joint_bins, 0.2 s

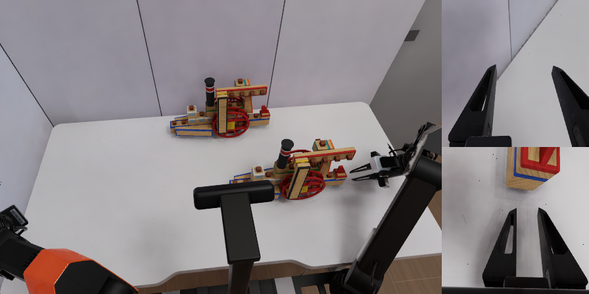R joints -41 127 -89 77 46 -151, 293 -423 38, 22 74 -64, 95 0 32, 19. L joints 61 64 -48 20 -23 13, 185 514 188, 67 47 -57, 58 -82 1, 51. Camera -175 45 830, 62 -7 -78, -11 -99 0

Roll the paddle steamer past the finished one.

128 128 128 128 128 128 48 130 128 129 127 127 128 134
